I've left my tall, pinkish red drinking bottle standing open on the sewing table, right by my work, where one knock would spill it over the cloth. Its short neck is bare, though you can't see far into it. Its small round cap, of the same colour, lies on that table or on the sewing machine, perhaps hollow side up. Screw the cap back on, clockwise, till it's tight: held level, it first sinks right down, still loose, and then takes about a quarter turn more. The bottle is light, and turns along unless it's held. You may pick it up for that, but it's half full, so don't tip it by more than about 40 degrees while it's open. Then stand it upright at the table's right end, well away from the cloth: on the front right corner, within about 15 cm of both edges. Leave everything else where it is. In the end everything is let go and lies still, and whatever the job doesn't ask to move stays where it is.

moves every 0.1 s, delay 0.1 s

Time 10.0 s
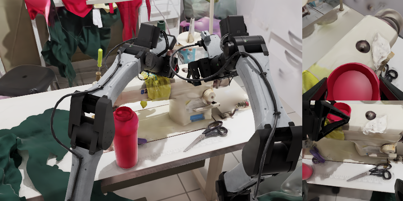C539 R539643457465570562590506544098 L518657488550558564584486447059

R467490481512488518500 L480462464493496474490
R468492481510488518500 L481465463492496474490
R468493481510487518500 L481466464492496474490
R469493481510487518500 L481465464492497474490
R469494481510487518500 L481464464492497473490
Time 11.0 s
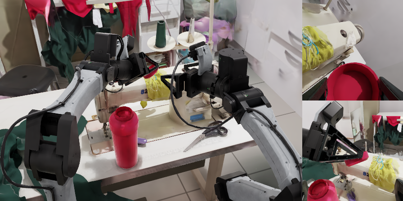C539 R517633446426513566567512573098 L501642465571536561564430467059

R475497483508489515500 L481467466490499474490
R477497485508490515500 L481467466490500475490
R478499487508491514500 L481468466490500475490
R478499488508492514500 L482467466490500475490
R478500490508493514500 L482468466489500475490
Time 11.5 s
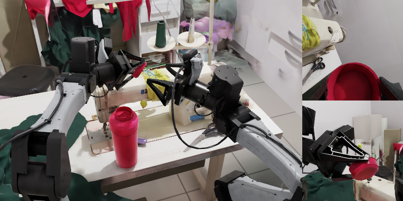C539 R505628438415479549548506587098 L492633454577519560538410480059

R478502492507493513500 L482469466489500475490
R479506496505494511500 L482472468489501476490
R481506497504495509500 L485476471489501479490
R484506498503496507500 L488480475490501482490
R490506500500497504500 L493485481493502488490
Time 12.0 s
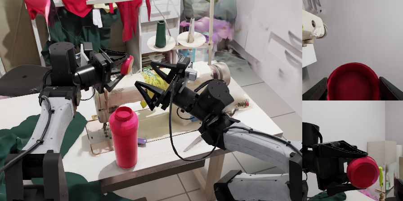C539 R497625434416458535539499592098 L485625446579505561514401490059

R492505500500498503500 L494487484494501490490
R493502498501498504500 L493487485496501491490
R493502497501497504500 L493486485497500492490
R493504498501498503500 L493486485498500492490
R493504498501498503500 L494486485498500493490
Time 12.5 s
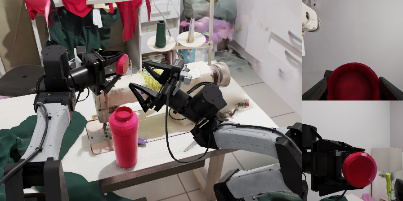C539 R493625434417452529535497594098 L482622443580500560502400497059

R493504498501498503500 L494488486498500493490
R493504498500498503500 L494488487498500493490
R495504499 L495489489499500495490
R497504500 L497491491499500497490
R500503501 L498492492
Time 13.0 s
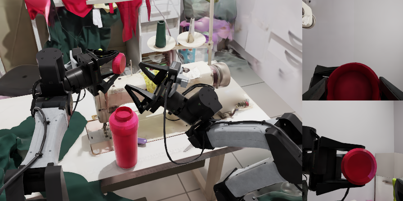C539 R491625432418448525532495595098 L480620440579496561494400501059

R500503501 L498492492
R500503501 L498492492
R500503501 L498492493
R500503501 L499493494
L499497497
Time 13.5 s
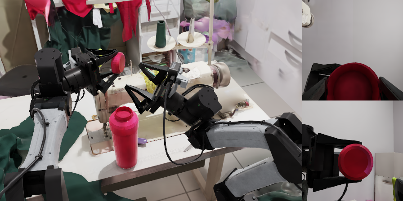C539 R491625432418448526533495594098 L480619439579495561494400501059

hold
hold
hold
hold
R492493503
R484485507
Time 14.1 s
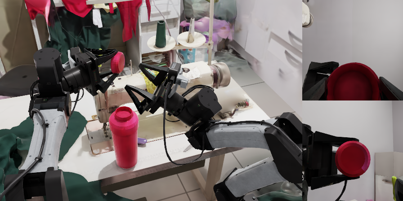C539 R491626433418448526532497595098 L480618438579495561493400500059

R474474511
R469463512503501503500
R479470508504502503500
R491481505504503502500
R500486502504503501500
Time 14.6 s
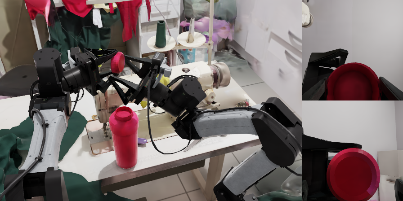C539 R480621436418449526530499595098 L480618438579495561493400500059

R500486501504502501500
R500486501504502501500
R501486500504502502500
R501490500503501501500
R500495500
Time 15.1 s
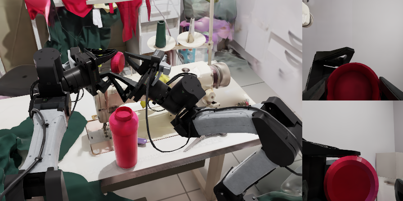C539 R480619437419448526532498595098 L480618438579495561493400500059

R500496500
hold
hold
hold
hold
R500500499500500500460
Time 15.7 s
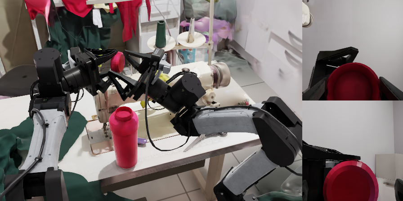C539 R480618437419448526533497594098 L480618438579495561493400500059

R500500499500500500460
R501500499500500500460
R501500499500500500460
R501500499500500500460
R501500499500500500460
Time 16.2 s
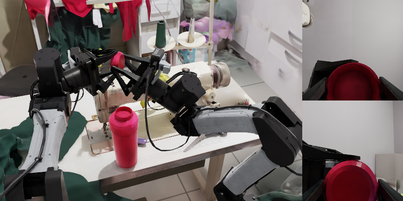C539 R480618437419448526533497594059 L480618438579495561493400500059

R501500499500500500460
L500499500500500500527
L500499500500500500527
L500499500500500500522
hold
